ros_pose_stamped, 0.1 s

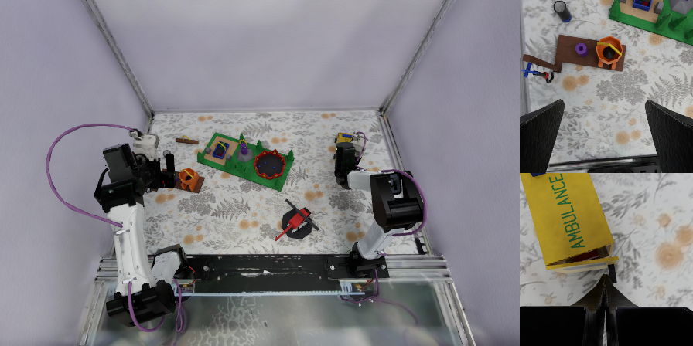R 411 -336 57, 74 -43 -52, -50 -86 1, 0. L 244 340 263, 76 -6 -64, -8 -100 0, 88. Camera -170 14 965, 51 2 -86, 0 -100 -2
right_pose: {position: {x: 0.4106, y: -0.3359, z: 0.0574}, orientation: {x: 0.842, y: -0.224, z: 0.472, w: 0.131}}
right_gripper: {position: 0.0000}
left_pose: {position: {x: 0.2437, y: 0.3398, z: 0.2634}, orientation: {x: 0.906, y: -0.038, z: 0.422, w: 0.017}}
left_gripper: {position: 0.0883}

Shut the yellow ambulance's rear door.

right_pose: {position: {x: 0.4287, y: -0.3401, z: 0.0691}, orientation: {x: 0.839, y: -0.215, z: 0.484, w: 0.122}}
left_pose: {position: {x: 0.2438, y: 0.3399, z: 0.2632}, orientation: {x: 0.906, y: -0.038, z: 0.422, w: 0.017}}
left_gripper: {position: 0.0892}
